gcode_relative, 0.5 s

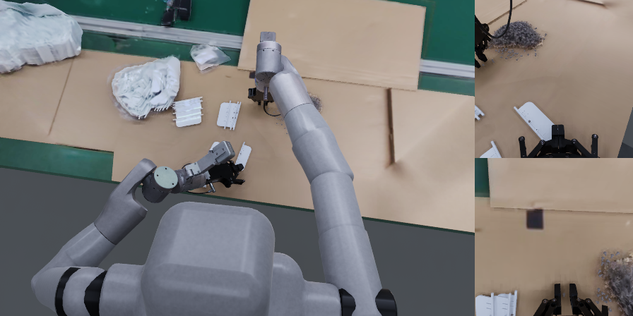R 581 -66 16, 11 0 -99, 0 -100 0, 12. L 365 -8 28, 41 -72 -56, -87 -49 0, 0. Camera -15 -25 1175, 34 2 -94, 7 -100 0

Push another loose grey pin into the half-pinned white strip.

T1 G91 G1 X0.0 Y0.4 Z0.2 A0.0 B0.0 C0.0 S11.2
T2 G91 G1 X0.0 Y0.0 Z-0.3
